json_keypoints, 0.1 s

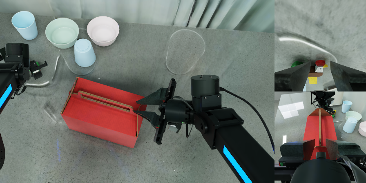R 401 -58 220, 27 82 -50, 95 -31 0, 26. L 590 324 18, 42 24 -87, -49 87 0, 40. Camera 168 6 853, 40 -9 -91, -2 -100 8
{"right": {"points": [368.7, -156.6, 280.3, 379.1, -51.0, 219.8, 422.4, -65.1, 219.7]}, "left": {"points": [538.8, 295.8, 122.4, 575.0, 350.3, 17.5, 604.4, 298.4, 17.6]}}

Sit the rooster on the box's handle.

{"right": {"points": [368.5, -156.6, 280.2, 378.6, -50.9, 219.7, 422.4, -65.2, 219.5]}, "left": {"points": [541.3, 296.7, 119.4, 581.2, 344.7, 14.3, 603.6, 304.3, 14.5]}}
